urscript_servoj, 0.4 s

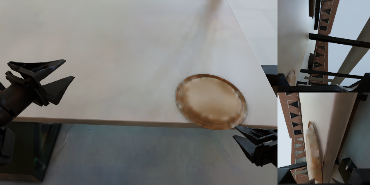R joints -26 120 17 77 -42 72, 336 -251 12, 89 32 -33, -31 -10 -94, 34. L joints 18 98 29 70 46 -100, 391 217 190, 88 -47 2, 6 15 99, 51. Camera 61 36 533, 62 1 -78, 3 -100 1
servoj([-0.4547, 2.0933, 0.2956, 1.3395, -0.7381, 1.2649]) # right
rq_move(138) # right
servoj([0.3111, 1.7167, 0.5074, 1.2297, 0.7989, -1.7495]) # left
rq_move(81) # left

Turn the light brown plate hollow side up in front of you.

servoj([-0.4740, 2.0728, 0.2693, 1.3449, -0.7753, 1.2443]) # right
rq_move(137) # right
rq_move(84) # left
